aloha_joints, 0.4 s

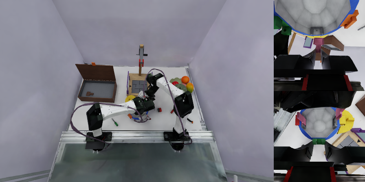R joints 30 109 92 -79 -38 -102, 258 -68 131, -39 48 -78, 77 64 1, 44. L joints -70 102 84 -70 -32 68, 225 49 165, 49 16 -86, -63 75 -22, 19. Camera -132 25 973, 50 -2 -87, -1 -100 2
[-1.219, 1.786, 1.470, -1.226, -0.560, 1.186, 0.21, 0.522, 1.911, 1.610, -1.380, -0.665, -1.784, 0.48]

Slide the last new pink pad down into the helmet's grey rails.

[-1.215, 1.780, 1.456, -1.204, -0.592, 1.194, 0.00, 0.522, 1.911, 1.610, -1.380, -0.665, -1.784, 0.00]
